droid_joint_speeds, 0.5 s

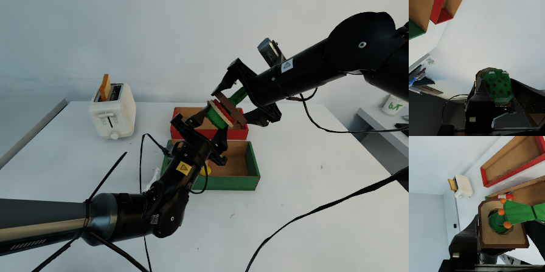R joints 30 87 -90 18 52 45, 341 -35 305, 46 56 -68, -17 -70 -69, 82. L joints -56 91 -41 -33 -63 -114, 327 1 277, 87 -45 19, 20 69 69, 52. Camera 15 32 512, 73 -2 -68, -1 -100 2

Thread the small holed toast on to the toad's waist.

[0.05, 0.00, 0.04, -0.03, -0.05, 0.04, 0.29, 0.00, 0.00, 0.00, 0.00, 0.00, 0.00, 0.88]
